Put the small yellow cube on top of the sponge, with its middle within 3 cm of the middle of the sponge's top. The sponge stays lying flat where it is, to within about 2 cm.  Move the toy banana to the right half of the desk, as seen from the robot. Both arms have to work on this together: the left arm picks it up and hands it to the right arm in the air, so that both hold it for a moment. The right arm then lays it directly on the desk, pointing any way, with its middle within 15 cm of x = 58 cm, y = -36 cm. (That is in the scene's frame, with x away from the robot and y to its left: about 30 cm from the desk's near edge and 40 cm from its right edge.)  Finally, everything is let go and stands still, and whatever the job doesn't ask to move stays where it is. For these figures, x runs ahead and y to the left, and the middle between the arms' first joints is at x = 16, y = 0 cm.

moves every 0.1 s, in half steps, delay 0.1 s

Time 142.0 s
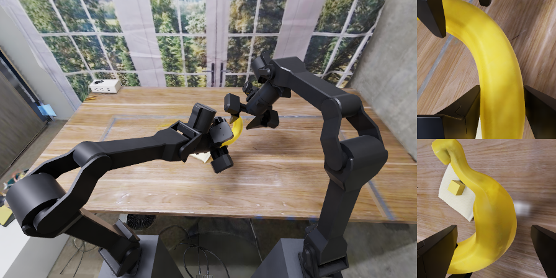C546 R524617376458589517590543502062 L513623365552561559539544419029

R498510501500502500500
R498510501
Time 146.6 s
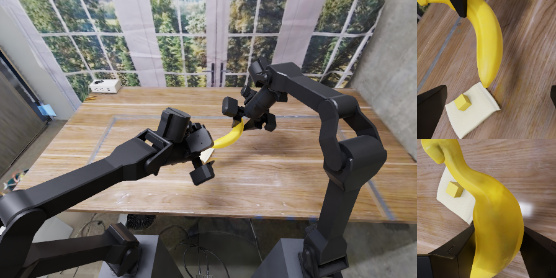C546 R523620376457589517590543501030 L498615350552561560540544420086

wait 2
R511506505496504499490
R544516520490518499490
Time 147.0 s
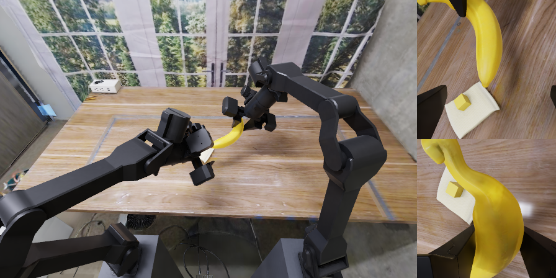C546 R523620377458589517590543500030 L498615350552561559540544420086

R588534535480534498490
R631548544471550499490
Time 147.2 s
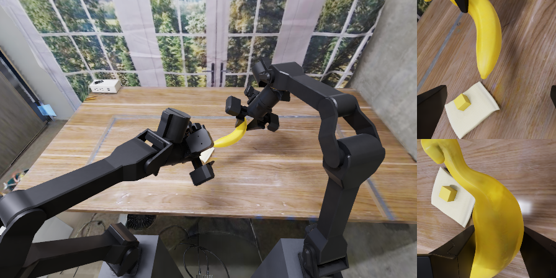C546 R528622379459590516590542492030 L498616350552561559540544420086

R663558541464562502490
R684564529460568502490
